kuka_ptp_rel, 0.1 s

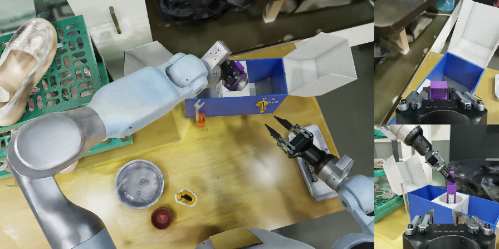R joints -117 50 52 129 37 1 -14, 364 -238 259, 86 44 -26, 45 -89 -1, 36. L joints -45 -77 90 -85 -104 22 3, 549 -192 272, 26 -63 -73, -93 -37 -1, 30. Camera 170 71 1178, 26 -7 -96, -26 -97 0

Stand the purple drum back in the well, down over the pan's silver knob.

R: GRIP(35.7)
L: PTP_REL {A1 0.25, A2 -0.07, A3 0.09, A4 0.11, A5 0.10, A6 -0.08, A7 -0.09}
L: GRIP(0.0)
